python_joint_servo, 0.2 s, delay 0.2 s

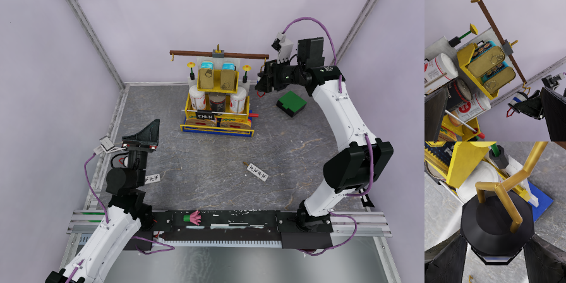R joints 9 99 102 -39 -31 -3, 443 -148 301, 60 61 -52, 57 -78 -26, 47. L joints -18 24 10 36 -13 -59, 258 232 314, 93 -6 36, -35 -40 84, 83. Camera -108 16 857, 49 3 -87, 1 -100 -3
right.servo_j([0.156, 1.734, 1.784, -0.688, -0.541, -0.055])
right.gripper.move(0.047)
left.servo_j([-0.323, 0.422, 0.177, 0.628, -0.225, -1.033])
left.gripper.move(0.083)

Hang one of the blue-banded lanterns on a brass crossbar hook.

right.servo_j([0.148, 1.764, 1.752, -0.532, -0.537, -0.081])
right.gripper.move(0.003)
left.gripper.move(0.084)
